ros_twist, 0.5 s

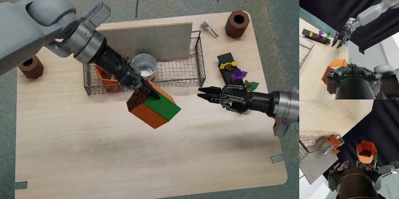R 412 -127 187, 29 96 -4, -75 25 61, 26. L 381 -2 288, -45 -69 -57, -76 -4 65, 2. Camera 100 46 1077, 33 -4 -94, -11 -99 0

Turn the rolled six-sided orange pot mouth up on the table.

right_twist: {linear: {x: -0.043, y: -0.001, z: -0.002}, angular: {x: -0.05, y: -0.20, z: 0.04}}
right_gripper: {position: 0.026}
left_twist: {linear: {x: 0.001, y: -0.049, z: 0.027}, angular: {x: -0.13, y: 0.14, z: 0.07}}
left_gripper: {position: 0.000}
